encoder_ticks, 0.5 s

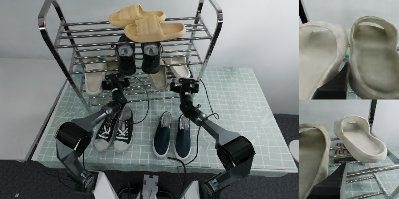R joints 30 94 -64 71 -31 -60, 479 -161 252, 97 -3 -26, -3 -100 1, 95. L joints -24 97 -65 -77 -42 56, 490 216 235, 92 28 -25, 29 -96 -2, 88. Camera -113 10 907, 57 1 -82, 5 -100 3
2387,3117,1323,2859,1697,1362,95,1771,3149,1305,1174,1570,2685,88

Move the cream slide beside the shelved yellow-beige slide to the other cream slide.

2387,3117,1323,2859,1697,1362,95,1718,3082,1393,1163,1520,2667,83
